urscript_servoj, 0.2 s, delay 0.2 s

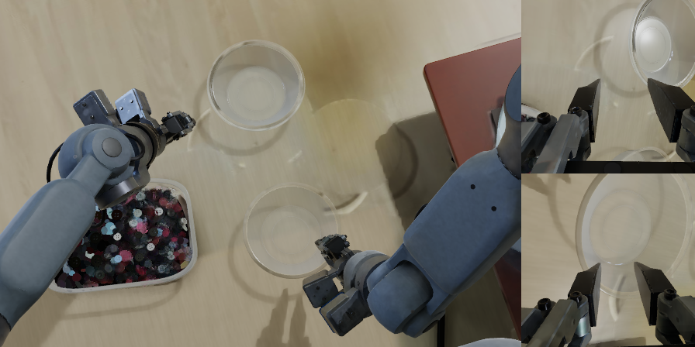R joints 11 70 -121 107 52 -39 38, 313 -88 95, 44 17 -88, 83 30 47, 29. L joints 13 -53 50 -74 -124 22 -29, 560 75 147, 33 -40 -85, 15 -87 47, 39. Camera 110 79 1428, 26 -8 -96, -29 -96 0
servoj([0.2003, 1.2159, -2.1088, 1.8680, 0.9087, -0.6738, 0.6623]) # right
rq_move(182) # right
servoj([0.2343, -0.9329, 0.8709, -1.2939, -2.1720, 0.3808, -0.4984]) # left
rq_move(156) # left

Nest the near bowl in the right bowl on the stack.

servoj([0.1971, 1.2703, -2.1696, 1.8989, 0.9993, -0.6477, 0.7652]) # right
rq_move(180) # right
rq_move(152) # left
